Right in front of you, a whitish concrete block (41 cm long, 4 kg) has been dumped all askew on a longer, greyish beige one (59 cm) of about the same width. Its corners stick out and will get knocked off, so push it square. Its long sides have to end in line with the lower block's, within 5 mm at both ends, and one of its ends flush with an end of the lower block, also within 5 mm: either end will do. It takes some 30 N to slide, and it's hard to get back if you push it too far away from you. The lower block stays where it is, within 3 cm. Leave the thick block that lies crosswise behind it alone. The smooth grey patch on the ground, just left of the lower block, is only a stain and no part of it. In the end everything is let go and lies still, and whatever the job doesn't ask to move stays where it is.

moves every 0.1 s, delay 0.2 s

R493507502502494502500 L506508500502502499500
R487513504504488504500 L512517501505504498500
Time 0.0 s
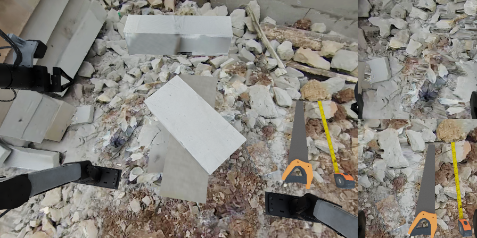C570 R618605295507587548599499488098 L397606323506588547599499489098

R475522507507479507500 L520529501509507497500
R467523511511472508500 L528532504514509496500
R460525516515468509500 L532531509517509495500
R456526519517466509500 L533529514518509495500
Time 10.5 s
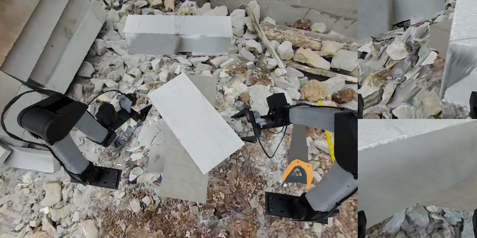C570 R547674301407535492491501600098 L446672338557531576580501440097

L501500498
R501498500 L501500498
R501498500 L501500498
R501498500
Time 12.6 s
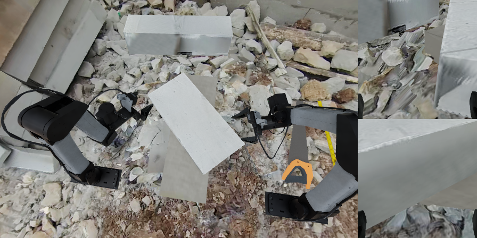C570 R548674301407535492492501600098 L448671338561528574577500437097

R484498469485496504500 L509488510505504497500
R484498467485496505500 L510488511505506497500
R483498466485496505500 L511489512505506497500
R482498465485496506500 L512490513506507497500
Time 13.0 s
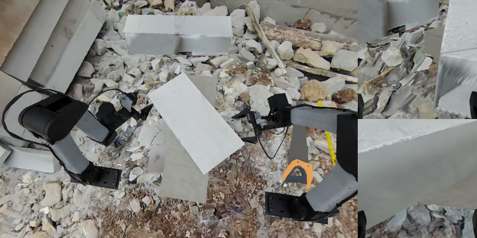C570 R548674300407536493493501600098 L449671338562527574577499436097

R482499466486496506500 L512490513506507498500
R481499466487496506500 L513491514506507498500
R500500500500500500500 L500500500500500500500
R500500500500500500500 L500500500500500500500
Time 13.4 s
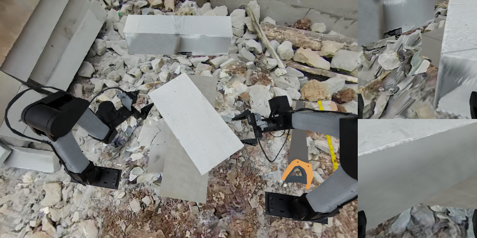C570 R548674298407535494495503600098 L449671339565525571574498433097

hold
R498501500
R498501500
R495501498498497502500 L501497501500500501500
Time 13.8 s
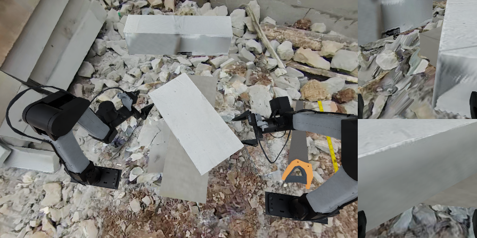C570 R548673298407535494495503600098 L450671339566525571574498432097

R492500495497494503500 L502495502500500503500
R487500488494493504500 L505490504501500502500
R484501480491492506500 L508484507504501500500
R478502468492496508500 L517488518506509498500
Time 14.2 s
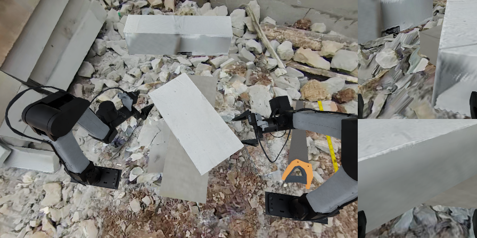C570 R548672298407535492493504600098 L450671339565527571574498433097

R472502456493498510500 L527490529509518495500
R465501452497502510500 L537492538510525493500
R459501453499503508500 L545494538510529492500
R500500500500500500500 L500500500500500500500
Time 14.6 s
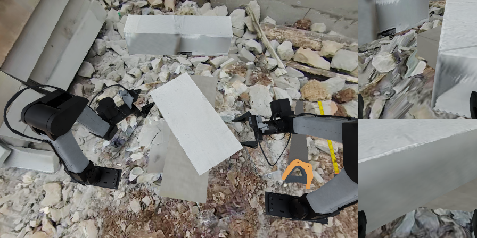C570 R546672293405531498498501600097 L453671345573523564567497426097

R500500500500500500500 L500500500500500500500
R500498502 L496497491
R499501497 L498491497
L498488500503499500500
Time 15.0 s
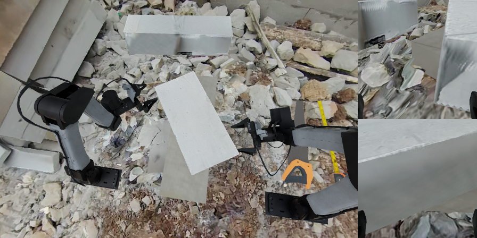C570 R545672290405531497499507600098 L455674348578522559561495421097

R500501501503499500500 L499486503504500499500
R500501502504499500500 L500487504504500499500
R499500503504499500500 L500489503503500499500
R499500503504500500500 L499489503503500499500
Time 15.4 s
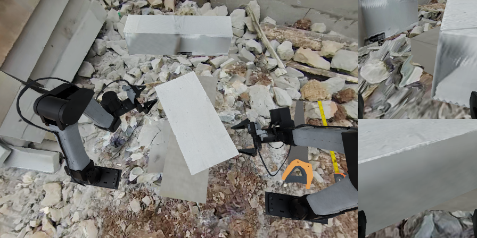C570 R545673289405531496498508600098 L454674347577522560562496422097

R499500503 L499490503503500499500
R500501502 L500493502
R500501502 L500497501
hold
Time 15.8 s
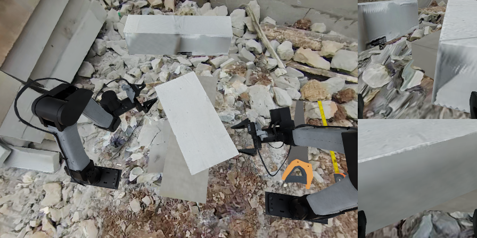C570 R545673289405531496498506600098 L455672348577520560562497422097

hold
hold
hold
hold
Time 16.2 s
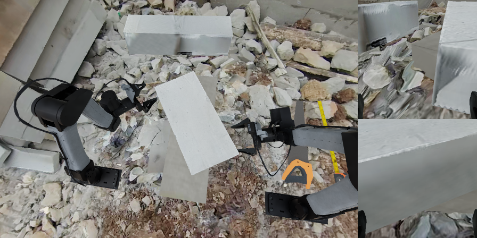C570 R545672289405531496498505600098 L455672348577520560562497422097

R496500504501500501500 L504498501503500500500
R492499510503500503500 L507496501505501501500
R489499504501498503500 L511493501506501500500
R487500496498496503500 L513492502506502500500
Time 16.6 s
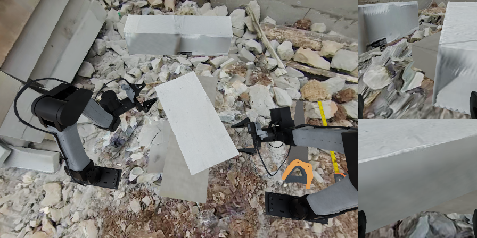C570 R544672290405530497498502600098 L455671348577519560562498421097

R478499485500503502500 L527496513505512499500
R467497477504509501500 L538501524505522498500
R453486477508517501500 L548504532503529498500
R443477484510523501500 L555507529501533498500
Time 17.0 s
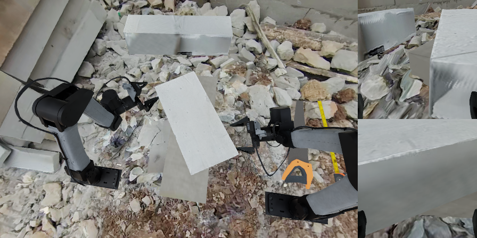C570 R543672290404529504504499600098 L459668351583515554555501416097

R500500500500500500500 L500500500500500500500
R500500500500500500500 L500500500500500500500
R511500510496500501500 L497504491
R501502502 L505498508
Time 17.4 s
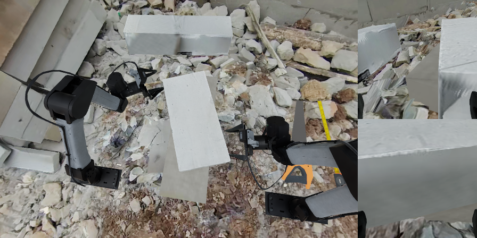C570 R540673287406533507507499600098 L464668356590512542542503409097

R498503496498497501500 L503504505
R498501498 L501511499497501501500
R498501499 L501511498497501501500
R498500499 L501511498497501501500
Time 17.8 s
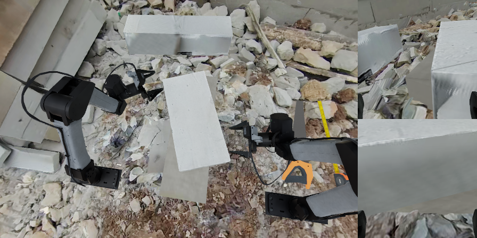C570 R541674288406534508508500600098 L465665358590509542542507409097

R498500500 L501511499497500501500
R498498501 L501511499497500501500
R499499500 L501509499497500501500
R499499500 L501506499
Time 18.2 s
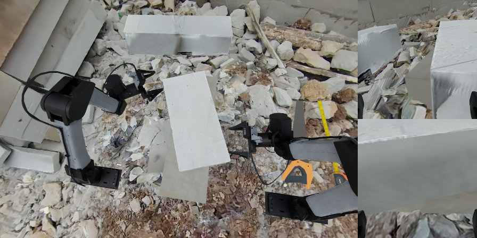C570 R541674288406533506506500600098 L465666358590510542541506409097

L501503500
hold
hold
hold
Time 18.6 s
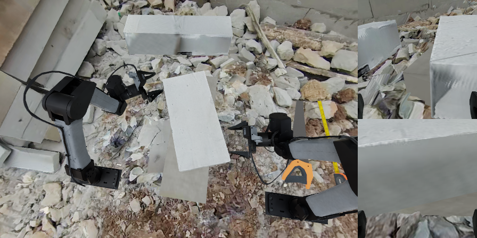C570 R541674288406532505506500600098 L465667358590511541541504409097

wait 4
R494501498498503501500 L500517500495498501500
R488501495495505503500 L501534500491495502500
R488501494496505503500 L503532499492496502500
R493500499497505501500 L505518499495497501500
R494495504501504501500 L511499499500500500500
R490493503502501501500 L516492497502502499500
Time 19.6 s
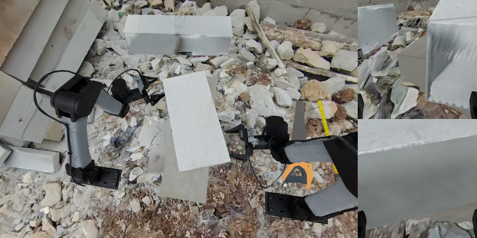C570 R538675285405530504506506600098 L466678357589517542543497410097

R480487500506505501500 L527493501502509498500
R469482497509510500500 L539494506501516498500
R461475499511515501500 L543495510501520498500
R458468504512519502500 L543496508501522498500
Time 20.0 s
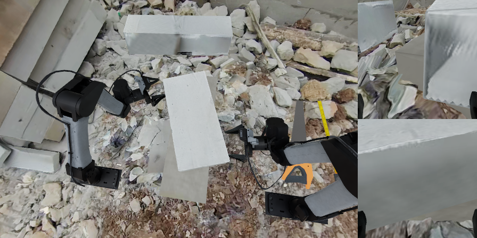C570 R535674283405531507509506599098 L468678359591516538539497408097

R500500500500500500500 L500500500500500500500
R500500500500500500500 L500500500500500500500
R504502501 L489501483499495501500
R497500495 L490499484499495501500
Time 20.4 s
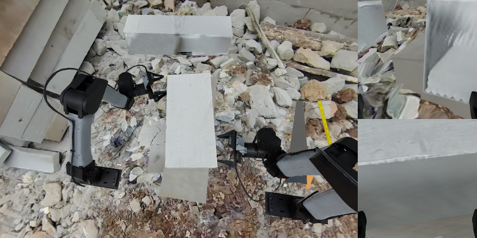C570 R530674282407534512514503599098 L471680362593517532533495406097

R499500497 L496483499505497499500
R503500501 L499475507508498498500
R503500501 L499476506507498498500
R503500501 L499477505506499498500
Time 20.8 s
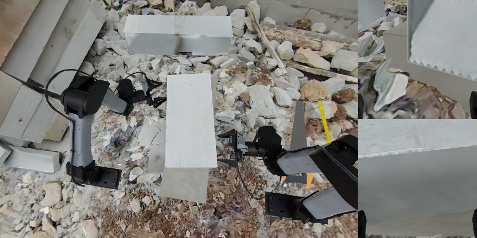C570 R528674280406534510512503599098 L469686357592521534536491407097

R503500501 L499478504506499498500
R502499502 L500481504505499498500
R501498503 L499489502503499499500
R500498503 L499498500
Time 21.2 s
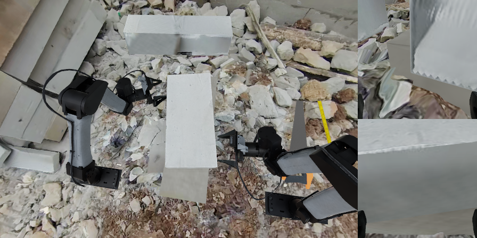C570 R529674279407534510512504599098 L469681358592518535537495407097

R500498502 L499503499
R500498502 L499503500
R500498501
hold
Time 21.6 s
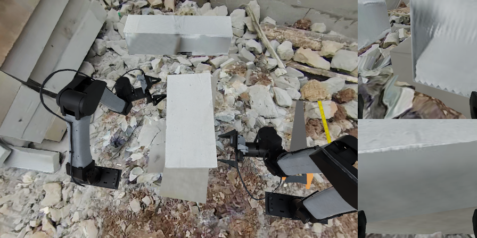C570 R529674280407534511513503599098 L469680358592518536537496407097

R502498501500504500500 L498489507502503499500
R504497502501509500500 L496476515505505498500
R502497502501511500500 L501468518506507497500
R498495504502511501500 L504464520508507497500
R494492507503508502500 L510476508505507499500
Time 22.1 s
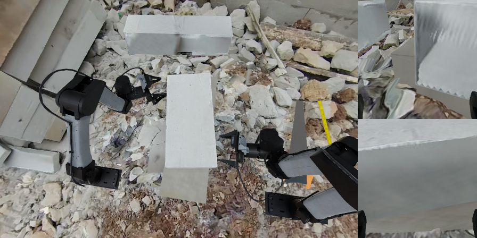C570 R531675280408535517519503598098 L468676361593515535535497407097

R493490509504506503500 L513489498502507500500
R491488510505503503500 L518498489500508501500
R489486510506502504500 L525498486501509500500
R489486510506501504500 L527496485502509500500
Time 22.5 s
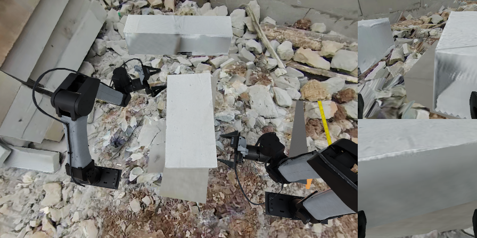C570 R529673281409533523525501597098 L470670364594512532532501405097

R487483511507500505500 L525496486502508500500
R482478511509503506500 L528496490502511500500
R476473511510506507500 L531497493502513500500
R473470512511507508500 L531497495501513500500
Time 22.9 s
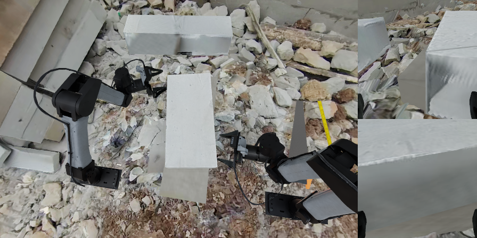C570 R529673281409533524525501597098 L471670363594513530531500405097

R473469512511508508500 L529498495502513499500
R477469513510507509500 L527501493501512499500
R479470514510506509500 L525502491501511499500
R500500500500500500500 L500500500500500500500
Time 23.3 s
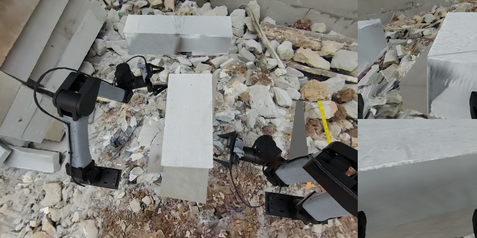C570 R525672281410533529530499595098 L473669366596513526526501403097

R500500500 L500500500500500500500
R504503499 L502501498
R503503498 L503500498
R503503498 L503500498
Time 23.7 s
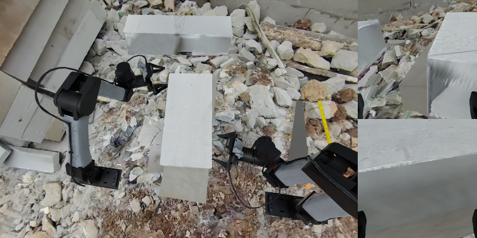C570 R525671281411533530532499595098 L473669366596513525525501403097

R501502498 L502500498
R500502498 L502500498
R500502498 L502500499
R504504490499498495500 L500500499
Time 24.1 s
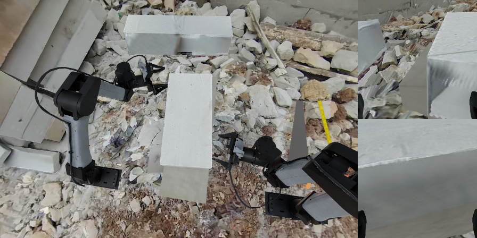C570 R526672281411533530532499595098 L473669366596513525525501403097

R508507483497499490500 L497500499
R512510466494501481500 L495502500
R515514455491504475500 L493504501499502500500
R511522441488511472500 L493506502
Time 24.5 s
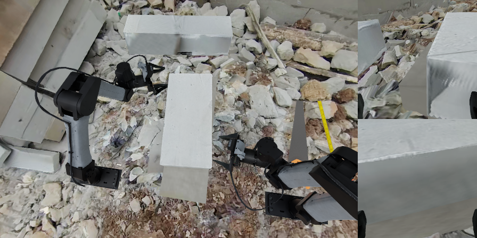C570 R527670277412537529531499595098 L473669366596513525525501403097

R511532436485520471500 L496508502499503500500
R505536442485530477500 L496510505
R503531459490540484500 L496513506498502501500
R494519483498548495500 L495518505496502501500
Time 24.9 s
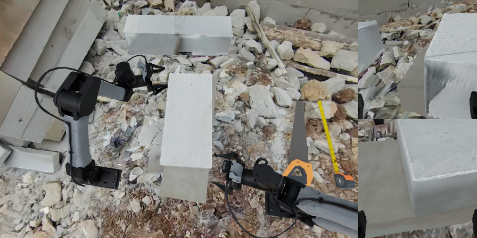C570 R523670251420554524529500596098 L474668366597512523523502403097

R481501499506552506500 L495523504495502501500
R473489510513552515500 L495525504494502502500
R470483514517549520500 L495525504494502502500
R472483520520545521500 L495521503495501502500
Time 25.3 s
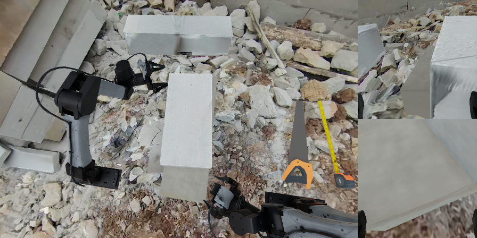C570 R516678240437561548559497581098 L474668367597511521521501402097

R474485522523542519500 L495519502496501501500
R479487525524537516500 L495518501496501501500
R483489525524532513500 L495517501497500501500
R492490524522525509500 L495516501497500501500
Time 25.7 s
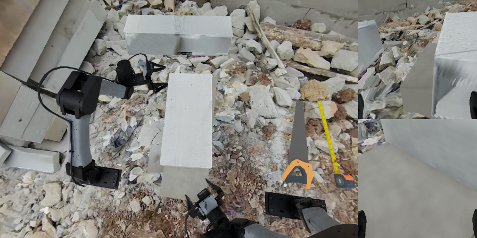C570 R502677243452540578585499553098 L474670368597512520521500402097

R497491521519520505500 L495515502497500501500
R504491517515514502500 L496513501
R507491511511510500500 L497509501
R508493507509507499500 L499503500
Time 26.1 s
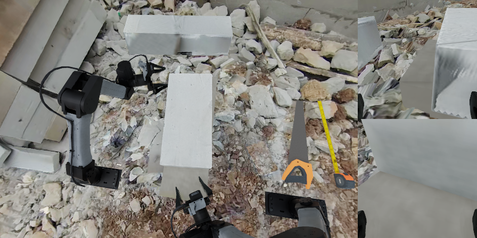C570 R496676247464525590593501536098 L473673368597513521521498402097

R507494505507505498500
R506496504507504498500
R506497504506504497500
R505497503505503498500
